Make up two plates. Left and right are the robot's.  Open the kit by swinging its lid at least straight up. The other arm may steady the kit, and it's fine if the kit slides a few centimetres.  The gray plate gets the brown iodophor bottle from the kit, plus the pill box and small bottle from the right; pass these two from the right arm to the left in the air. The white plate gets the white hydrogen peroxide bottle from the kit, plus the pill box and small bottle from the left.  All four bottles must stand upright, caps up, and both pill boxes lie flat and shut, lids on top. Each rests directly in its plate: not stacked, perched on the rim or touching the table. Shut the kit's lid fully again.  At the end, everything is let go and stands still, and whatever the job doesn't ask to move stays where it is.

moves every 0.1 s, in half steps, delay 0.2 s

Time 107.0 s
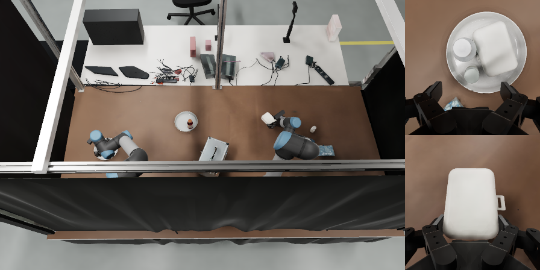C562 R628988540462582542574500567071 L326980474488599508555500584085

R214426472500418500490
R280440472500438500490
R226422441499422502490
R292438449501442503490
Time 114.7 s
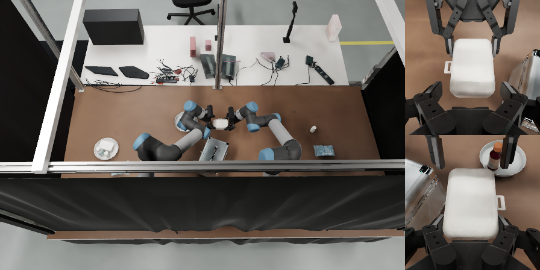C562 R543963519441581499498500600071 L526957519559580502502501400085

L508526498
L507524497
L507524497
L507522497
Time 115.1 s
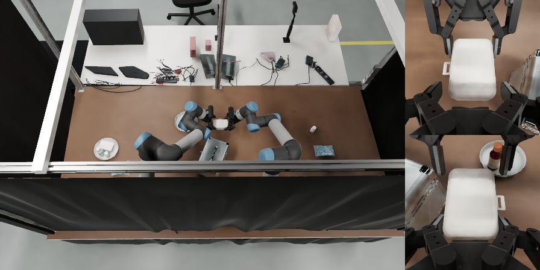C562 R543963519441581499498500600071 L528959519559580502502501400085

L504522498
L504520498
L504520498
L504520498
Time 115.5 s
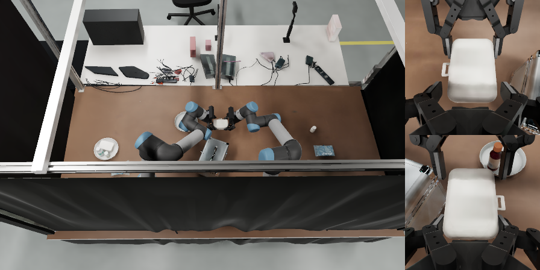C562 R543963519441581499498500600071 L529960519559580502502501400085

L502520497
L502518497
L502518497
L502518497
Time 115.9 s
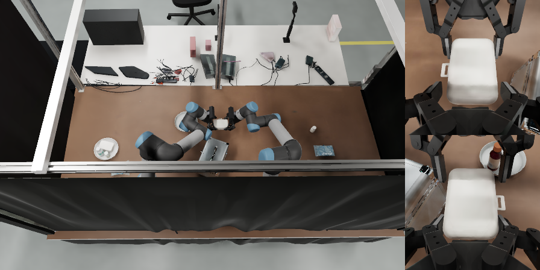C562 R543963519441581499498500600071 L529961519559580502502501400085

L502518497
L502518497
L502518497
L502518497
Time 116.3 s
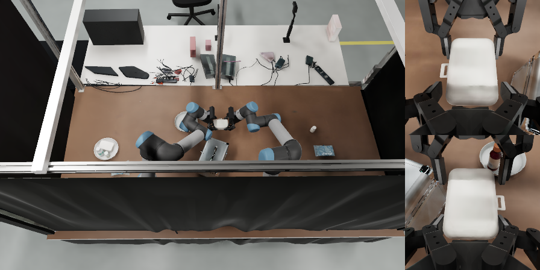C562 R543963519441581499498500600071 L530961519559580502502501400085

L501518498497500501475
L499516497497500501475
L499514497497500501475
L499512497
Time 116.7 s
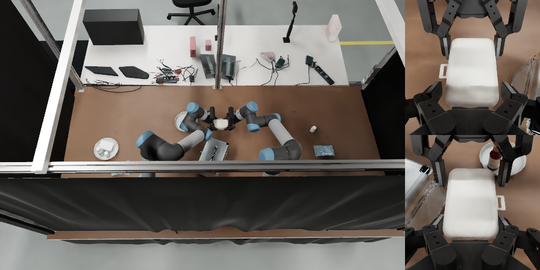C562 R543963519441581499498500600071 L530962519559580502502501400085

L498512499499500502485
L498512499499500502489
L498512499499500502489
L498512499499500502489
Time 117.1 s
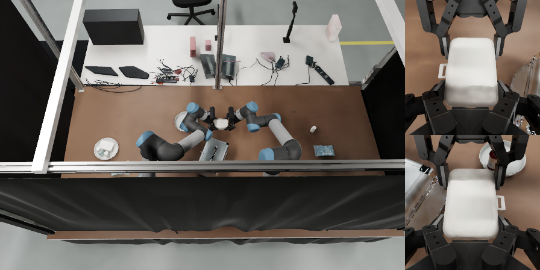C562 R543963519441581499498500600071 L530962519559580502502501400071

L498512499
L498512499
L498512499
L498512499
L498512499
L498512499
L497512498
L498512499
L498512499
L498512499
L497512498
L497512498
R500500500500500500514 L498512499
R500500500500500500514 L498512499
R500500500500500500514 L498512499
R500500500500500500514 L498512499
R500500500500500500507 L497510498
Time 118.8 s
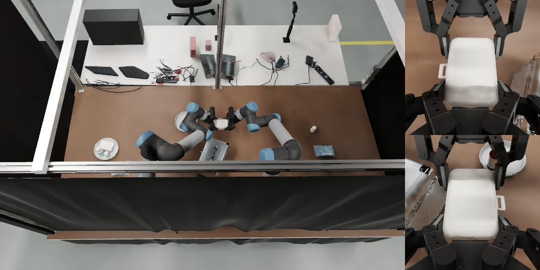C562 R543963519441581499498500600078 L530962519559580502502501400071

L497510498
L499508497
L499506497
L499504497
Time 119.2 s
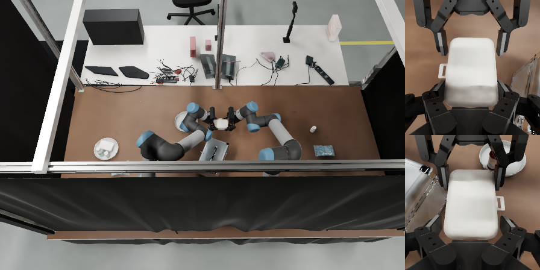C562 R543963519441581499498500600085 L530963519559581502502501400071

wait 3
R512484500
R523468500
R538436500
R548408502
R548410502500500500467
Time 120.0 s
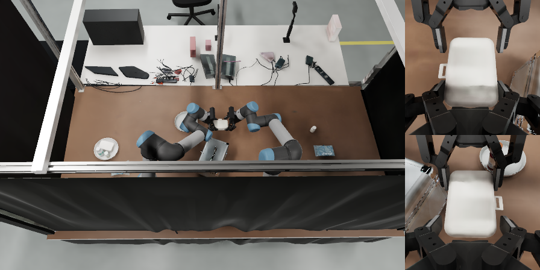C562 R545962519441581498498500600085 L530964518559581502502500400071

R543420503500500500467
R529444502500500500467
R520466503
R511480502502500501481
